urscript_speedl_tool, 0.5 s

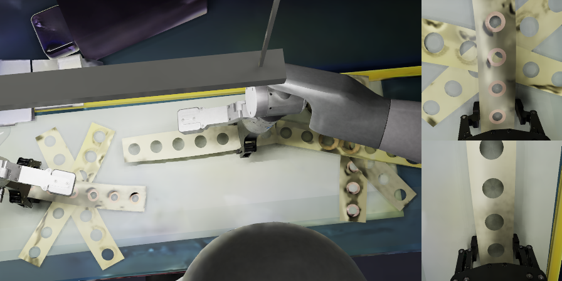R 59 1077 246, -18 98 -3, -13 0 99, 51. L -357 1103 150, 17 98 -3, -14 0 -99, 53. Camera 1118, 0 98 22, 100 0 0

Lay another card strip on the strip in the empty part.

speedl(in_tool([0.025, -0.001, 0.006, -0.01, -0.01, 0.04]), a=5) # right
rq_move(98) # right
speedl(in_tool([0.000, 0.000, 0.000, 0.00, 0.00, 0.00]), a=5) # left
rq_move(97) # left
